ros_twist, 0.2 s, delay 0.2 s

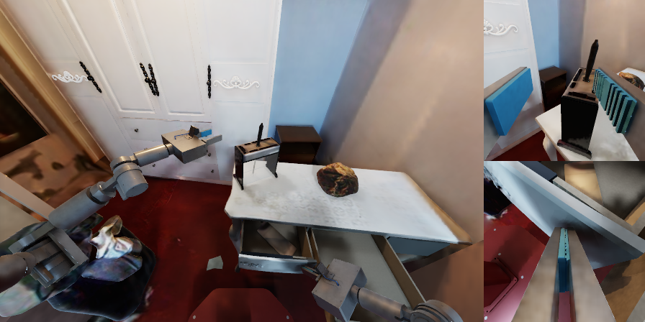R 240 -235 -44, 52 45 -72, 64 -77 -2, 0. L 582 110 318, 71 -70 -10, -70 -71 0, 55. Base. Camera 58 1 618, 77 0 -63, 0 -100 0

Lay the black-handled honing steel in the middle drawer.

right_twist: {linear: {x: 0.049, y: -0.003, z: 0.000}, angular: {x: -0.03, y: 0.04, z: -0.11}}
right_gripper: {position: 0.000}
left_twist: {linear: {x: 0.000, y: 0.000, z: 0.000}, angular: {x: 0.00, y: 0.00, z: 0.00}}
left_gripper: {position: 0.055}
cmd_vel: {linear: {x: 0.000, y: 0.000}, angular: {z: 0.00}}
